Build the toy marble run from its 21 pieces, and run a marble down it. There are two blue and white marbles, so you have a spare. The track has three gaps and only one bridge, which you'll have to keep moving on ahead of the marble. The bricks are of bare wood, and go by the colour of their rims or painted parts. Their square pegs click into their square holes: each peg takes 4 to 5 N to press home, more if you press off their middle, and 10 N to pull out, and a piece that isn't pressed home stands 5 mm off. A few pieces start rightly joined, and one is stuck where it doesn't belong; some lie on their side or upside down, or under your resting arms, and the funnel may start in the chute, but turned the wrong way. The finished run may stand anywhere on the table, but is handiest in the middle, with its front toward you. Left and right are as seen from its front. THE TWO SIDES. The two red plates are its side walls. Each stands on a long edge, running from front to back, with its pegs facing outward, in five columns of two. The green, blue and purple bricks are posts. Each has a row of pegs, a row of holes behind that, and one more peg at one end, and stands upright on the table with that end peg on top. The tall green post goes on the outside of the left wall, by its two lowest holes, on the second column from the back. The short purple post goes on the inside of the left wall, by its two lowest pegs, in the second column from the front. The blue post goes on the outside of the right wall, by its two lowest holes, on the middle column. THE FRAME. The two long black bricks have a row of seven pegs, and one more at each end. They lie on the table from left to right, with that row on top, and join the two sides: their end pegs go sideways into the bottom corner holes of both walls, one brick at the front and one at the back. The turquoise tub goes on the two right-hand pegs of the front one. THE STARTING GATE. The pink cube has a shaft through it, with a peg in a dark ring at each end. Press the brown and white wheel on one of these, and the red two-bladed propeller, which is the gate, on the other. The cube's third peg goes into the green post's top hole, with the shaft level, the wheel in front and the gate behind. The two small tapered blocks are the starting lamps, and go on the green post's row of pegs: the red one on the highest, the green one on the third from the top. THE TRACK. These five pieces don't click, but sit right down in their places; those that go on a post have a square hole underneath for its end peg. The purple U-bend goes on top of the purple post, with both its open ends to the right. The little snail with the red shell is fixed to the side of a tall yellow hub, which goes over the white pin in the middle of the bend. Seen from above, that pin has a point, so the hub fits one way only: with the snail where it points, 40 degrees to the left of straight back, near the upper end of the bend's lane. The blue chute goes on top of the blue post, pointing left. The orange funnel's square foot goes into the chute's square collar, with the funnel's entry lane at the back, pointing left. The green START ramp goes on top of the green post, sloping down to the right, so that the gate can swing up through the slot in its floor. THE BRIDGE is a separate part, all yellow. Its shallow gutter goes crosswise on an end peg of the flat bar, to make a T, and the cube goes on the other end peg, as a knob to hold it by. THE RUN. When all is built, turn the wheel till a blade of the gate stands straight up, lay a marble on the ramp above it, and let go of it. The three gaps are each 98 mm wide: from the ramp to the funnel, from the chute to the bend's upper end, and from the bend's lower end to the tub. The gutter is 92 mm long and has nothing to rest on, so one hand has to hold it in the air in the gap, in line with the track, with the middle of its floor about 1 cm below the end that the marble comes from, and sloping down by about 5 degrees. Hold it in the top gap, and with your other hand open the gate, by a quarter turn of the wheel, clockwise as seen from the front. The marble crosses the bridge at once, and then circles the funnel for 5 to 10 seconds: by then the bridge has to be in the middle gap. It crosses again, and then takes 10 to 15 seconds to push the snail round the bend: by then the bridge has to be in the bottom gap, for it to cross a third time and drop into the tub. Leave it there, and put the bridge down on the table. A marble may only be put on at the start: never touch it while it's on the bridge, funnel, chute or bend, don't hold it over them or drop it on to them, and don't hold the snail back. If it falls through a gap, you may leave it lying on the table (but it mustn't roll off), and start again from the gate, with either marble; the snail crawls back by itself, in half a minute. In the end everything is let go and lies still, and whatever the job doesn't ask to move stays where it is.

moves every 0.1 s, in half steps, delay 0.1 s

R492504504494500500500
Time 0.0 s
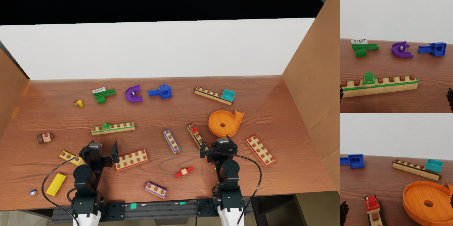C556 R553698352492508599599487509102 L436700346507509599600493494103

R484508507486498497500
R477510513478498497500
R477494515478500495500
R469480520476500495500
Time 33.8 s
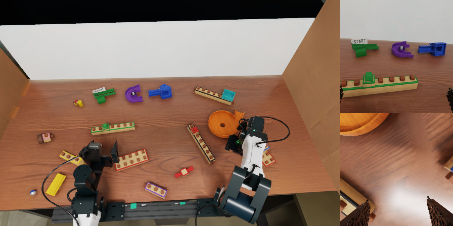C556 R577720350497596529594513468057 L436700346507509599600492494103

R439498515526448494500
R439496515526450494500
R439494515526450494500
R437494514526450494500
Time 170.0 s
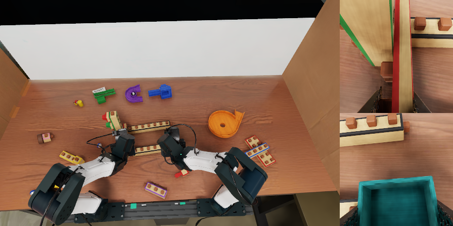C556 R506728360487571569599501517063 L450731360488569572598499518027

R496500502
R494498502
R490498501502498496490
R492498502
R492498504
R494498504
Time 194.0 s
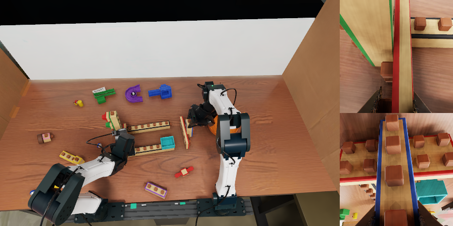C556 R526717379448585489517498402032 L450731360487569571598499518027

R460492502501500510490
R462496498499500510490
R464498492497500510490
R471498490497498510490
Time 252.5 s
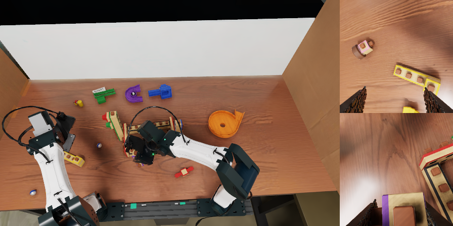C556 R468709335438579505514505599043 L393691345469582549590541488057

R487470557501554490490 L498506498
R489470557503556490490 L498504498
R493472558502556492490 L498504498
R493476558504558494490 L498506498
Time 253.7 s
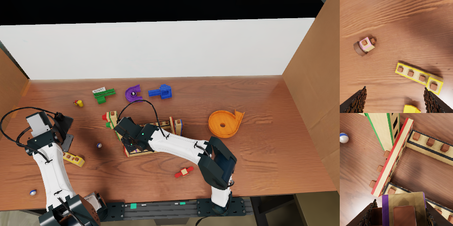C556 R462706353468583546580498560043 L393691345468582548590541490057

R499508552521558511490 L498504498
R499510552523558511490 L498506498
R499522548523556513490 L498504498
R499528544525552513490 L498504498
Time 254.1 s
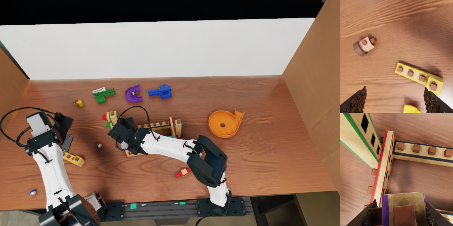C556 R460710358478578559593498538043 L393691345468582548591541490057

R506520536519540511490 L498504498
R513522525514528505490 L498504498
R515524519510518503490 L498504498
R515534515508512498490 L500504498
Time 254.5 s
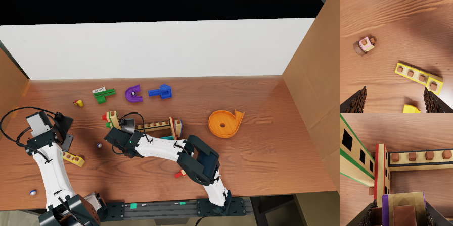C556 R459713362483571568598503521043 L393691345468582548591541490057

R518542509504508494490
R518540505502506492490
R518536503502506492490
R518532503502504492490
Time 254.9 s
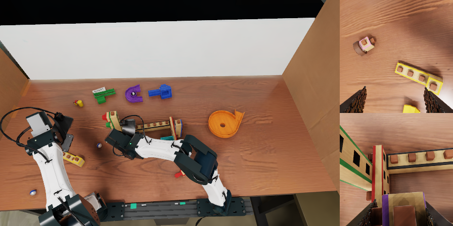C556 R458717363484570570598504519043 L392691345468582548591541490057

R518534503502504492490
R518536503502504492490
R518536503502504492490
R518530503502504492490
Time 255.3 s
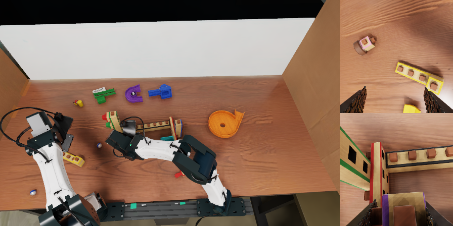C556 R458719363484570570598504518043 L392691345468582548591541490057

R518524503502504492490
R518518503502504492490
R518518505502504492490
R516516503502502494490
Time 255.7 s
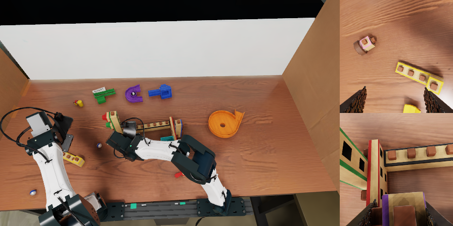C556 R459720363485570570598503518043 L392691345468582548591541490057

R514512503502502494490
R514510503502502494490
R512508505502502494490
R512508505502502494490
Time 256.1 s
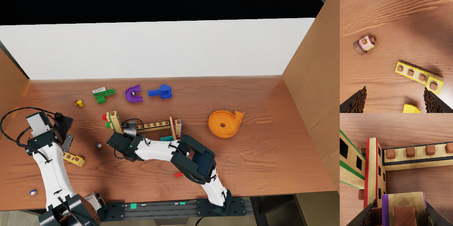C556 R459721363485570570598503518043 L392691345468582548591541490057

R512508505502502494490
R512508505502502494490
R512508505502502494490
R512508503
R510508503
R506506502
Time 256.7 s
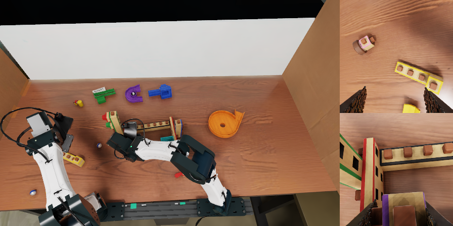C556 R460722363486569571598502517043 L392691345468582548591541490057

R504502502
R504502502
R504502502
R504502502
R504502502
R504502502
R504502502
R504502502
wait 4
R498502498
R496502494
R494504492
R495506490502500500490
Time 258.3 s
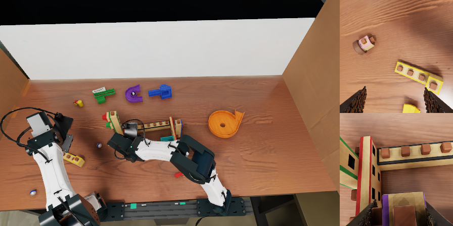C556 R461722363487569571599500517043 L392691345468582548591541490057

R491506485
R491506483502498500490
R493504488
R494502492
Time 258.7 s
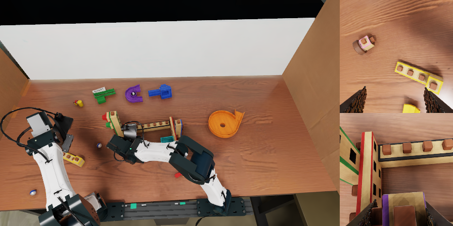C556 R460723362488569571598499518043 L392691345468582548591541490057

R496500494
R494500496
R494500494
R494500496
R494500496
R494500494
R494500494
R494500494
R494500494
R494500494
R496500496
hold
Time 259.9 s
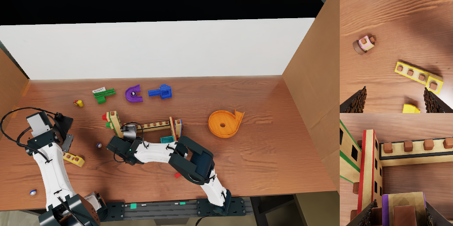C556 R460724361487569572598499518043 L392691345468582548591541490057

hold
hold
R494500500
R490500499
R486498499
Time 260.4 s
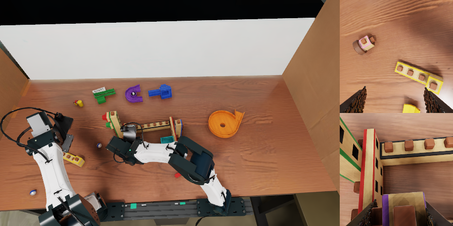C556 R460724361487568572598499518043 L392691345468582548591541490057

R482498499
R478498499
R474498499
R478498499
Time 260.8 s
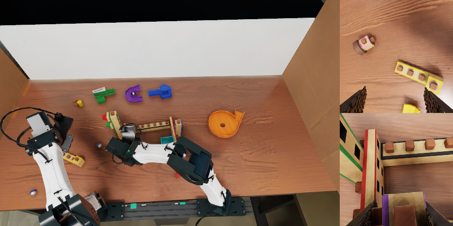C556 R459724361489567573598498518043 L392691345468582548591541490057

R480498499
R484498499
R484498499
R484498499
R484498499
R484498499
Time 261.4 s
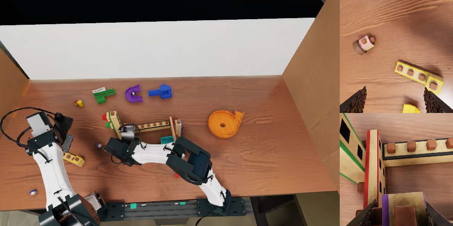C556 R458724361489567573598497517043 L392691345468582548591541490057

R484498497498500506490
R486498497498500506490
R488498497498498506490
R488498497
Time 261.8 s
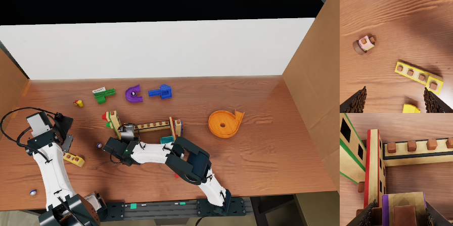C556 R458724361490567573599497517043 L392691345468582548591541490057

R490498497
R490498497
R490498497
R490498497
R490498497
R490498497
R492498498
R494498498
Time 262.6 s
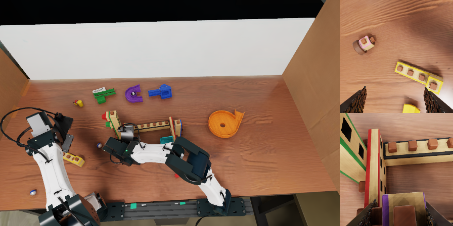C556 R457724361489567573599498517043 L392691345468582548591541490057

R494498498
R496498498
R496498498
R496498498
R496498498
R496498498
R496498498
R496498498
R496498498
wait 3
R500502500
R500504502500502502490
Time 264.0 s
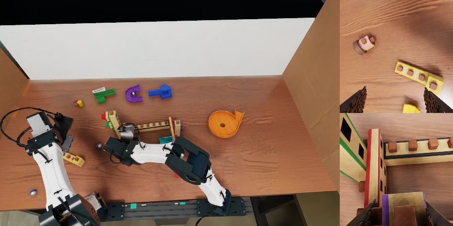C556 R457724361488568573599499517043 L392691345468582548591541490057

R502504502
R504504504
R502504502
R500504502
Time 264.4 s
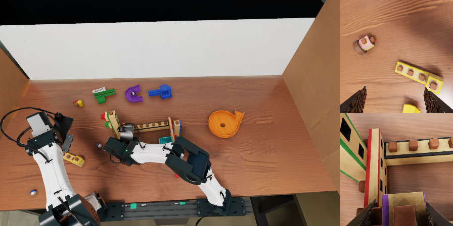C556 R456724361487568572598500518043 L392691345468582548591541490057

R498504502
R496504502
R496504502
R496504500
hold
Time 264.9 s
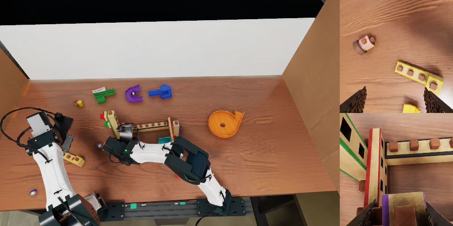C556 R455724361486568572598501518043 L392691345468582548591541490057

hold
R504504500
R504504500
R502504498
R502504498
R502504498
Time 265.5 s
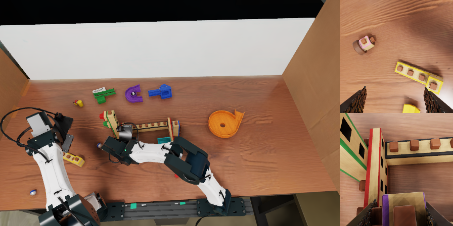C556 R455724361486568572598501517043 L392691345468582548591541490057

R504504498
R504504498
R504504498
R504504498
R504504498
R504504498
R504504498
R502504500
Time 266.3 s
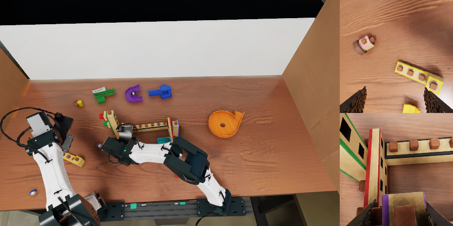C556 R455724361487568573599501516043 L392691345468582548591541490057

R502504500
R502504500
R502504500498500498517
R502504500498500498517
R502504500498500498514
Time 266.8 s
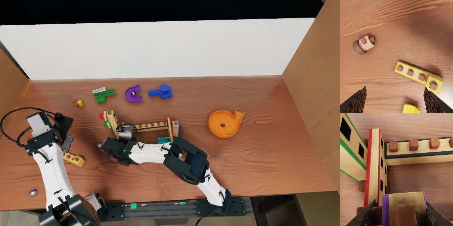C556 R454724361487568572599501517051 L392691345468582548591541490057

R510496507
R513494513
R513494513
R513492513504502496500
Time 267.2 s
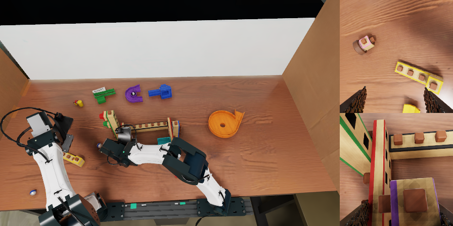C556 R453725359486569571598502518058 L392691345468582548591541490057

R513492513504502496500
R513492513504502496500
R513492515504502496500
R515492513504502496500
R513492513504502496500
R515492513504502496500
R513492513504502496500
R515492513504502496500
R513492513504502496500
R513492513504502496500
R515492513504502496500
R513492513504502496500
R511494515502504496536
R509496515502504494536
R501498514498506496516
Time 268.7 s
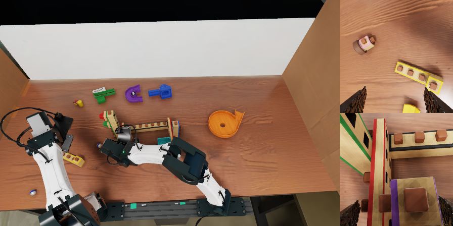C556 R453726359486570570598502518086 L392691345468582548591541490057

R495498516494506496500
R489498515492508498500
R489496517492508500500
R497504518496508500500
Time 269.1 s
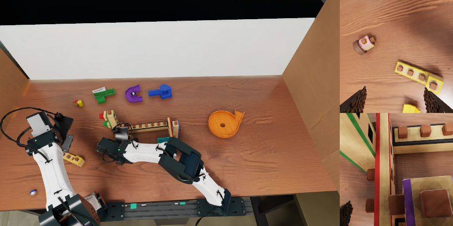C556 R450728359489574566599500517094 L392691345468582548591541490057

R505508516500506500500
R513506517
R515506519504504498500
R515506519504504498500
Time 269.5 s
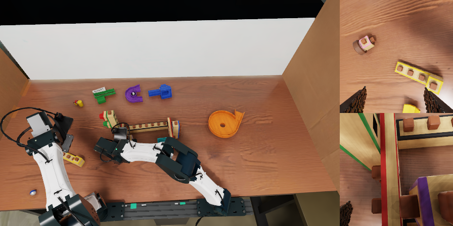C556 R449730359489576564599501515094 L392691345468582548591541490057

R517512519504504496500
R521518517504504494500
R523518517504504494500
R525516515504504494500
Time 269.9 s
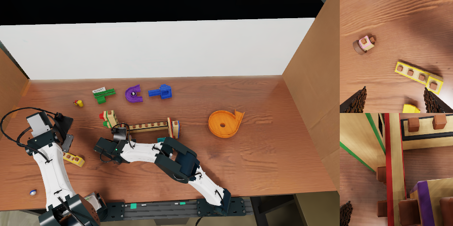C556 R447731359487575565599503516094 L392691345468582548591541490057

R527516516504504492500
R527516516502504492500
R527514514502504492500
R527512514502504492500
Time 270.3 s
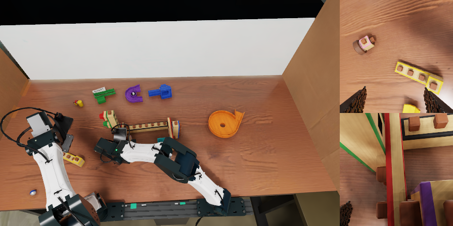C556 R447731359487575565599503515094 L392691345468582548591541490057

R527510516502504492500
R527510516502504492500
R527510516502504492500
R527508516504504492500
R527508516504504494500
R525506513504504494500
R525504513504504492500
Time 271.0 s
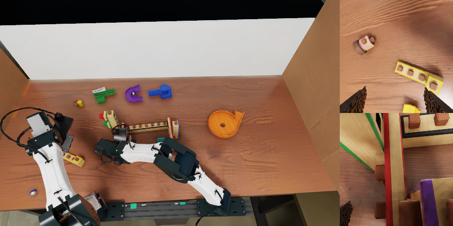C556 R447732359487575565599503516094 L392691345468582548591541490057

R523502513504504494500
R523502513504504494500
R523502513504504492500
R523502513504504492500
R523502515504504494500
R523502515504504494500
R523502515504504492500
R523502513504504492500
R523502513504504494500
R523502515504504494500
R523502515504504492500
R523502513504504492500
R523502513504504494500
R523502515504504494500
R523502515504504494500
R523502515504504492500
R523502513504504492500
R523502513504504494500
R523502515504504494500
R523502515504504492500
R523502515504504492500
R523502513504504494500
R523502513504504494500
R523502513504504492500
R523502515504504492500
R523502515504504494500
R529502520504504494493
R533502522504504494493
R537502522502504492490
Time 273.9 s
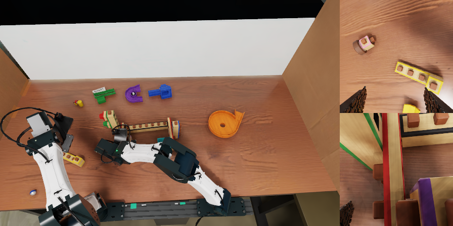C556 R448733359488575565599503515089 L392691345468582548591541490057

R535498522502502494493
R531496520502502494486
R529496516500502496489
R523494513500502498495
